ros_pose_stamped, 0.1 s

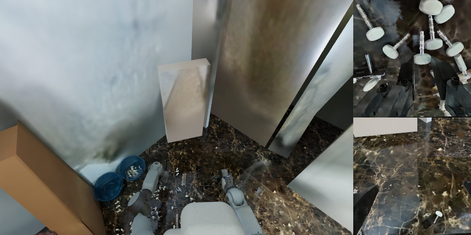R 552 -221 245, 82 10 -56, 13 -99 1, 101. L 552 259 24, 1 7 -100, -100 9 0, 21. Camera -55 69 1545, 67 1 -74, -3 -100 -3
right_pose: {position: {x: 0.5515, y: -0.2214, z: 0.2449}, orientation: {x: -0.880, y: -0.061, z: -0.470, w: 0.026}}
right_gripper: {position: 0.1014}
left_pose: {position: {x: 0.5522, y: 0.2592, z: 0.0238}, orientation: {x: -0.675, y: 0.737, z: 0.024, w: 0.026}}
left_gripper: {position: 0.0208}

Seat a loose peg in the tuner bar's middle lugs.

left_pose: {position: {x: 0.5523, y: 0.2577, z: 0.0331}, orientation: {x: -0.674, y: 0.738, z: 0.023, w: 0.025}}
left_gripper: {position: 0.0145}
